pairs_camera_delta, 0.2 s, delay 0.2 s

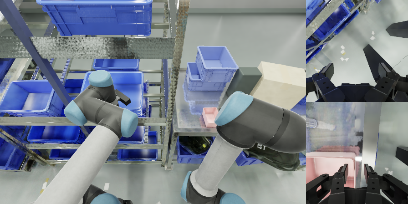R 469 142 1063, -1 59 81, 3 81 -59, 32. L -180 111 739, 0 67 74, 75 49 -44, 85. Camera 946, 0 -66 -75

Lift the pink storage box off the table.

R: position x=-2 y=+6 z=+4 rotation rx=-0.3 ry=-0.1 rz=+0.1 grip=-1 | L: position x=+0 y=+0 z=+0
